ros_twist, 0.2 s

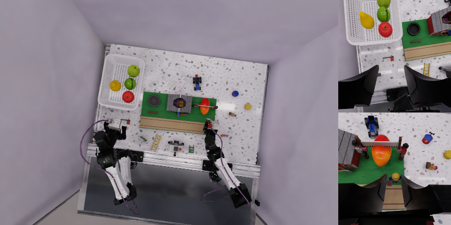R 301 -201 97, 91 1 -41, 4 -100 7, 35. L 205 338 238, 75 -9 -66, -12 -99 0, 67. Camera 274 52 1429, 4 1 -100, 13 -99 -1

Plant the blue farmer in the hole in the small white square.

right_twist: {linear: {x: 0.001, y: 0.000, z: 0.002}, angular: {x: 0.01, y: 0.00, z: -0.01}}
right_gripper: {position: 0.016}
left_twist: {linear: {x: 0.000, y: 0.000, z: 0.000}, angular: {x: 0.00, y: 0.00, z: 0.00}}
left_gripper: {position: 0.067}
